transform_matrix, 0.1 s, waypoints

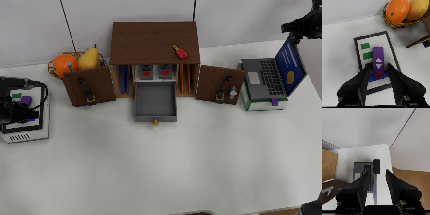R 515 -455 205, 50 -4 -87, -9 -100 -1, 41. L 453 361 75, 54 -14 -83, -24 -97 1, 44. Camera -125 36 869, 56 -8 -83, -14 -99 0
right matrix: 0.862 -0.090 0.498 0.515 -0.083 -0.996 -0.036 -0.455 0.499 -0.011 -0.866 0.205; gripper: 0.041
left matrix: 0.806 -0.241 0.541 0.453 -0.194 -0.970 -0.143 0.361 0.559 0.011 -0.829 0.075; gripper: 0.044

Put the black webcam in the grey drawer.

right matrix: 0.862 -0.087 0.499 0.528 -0.079 -0.996 -0.038 -0.454 0.500 -0.007 -0.866 0.185; gripper: 0.042
left matrix: 0.806 -0.234 0.543 0.452 -0.191 -0.972 -0.135 0.360 0.560 0.005 -0.829 0.075
